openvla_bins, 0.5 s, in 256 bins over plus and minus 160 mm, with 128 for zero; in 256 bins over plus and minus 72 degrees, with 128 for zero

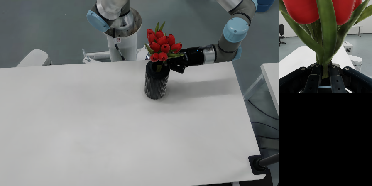R 81 -125 917, -99 14 -7, -16 -86 49, 10. Camera 985, 2 -45 -89

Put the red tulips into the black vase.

128 129 130 128 128 128 1
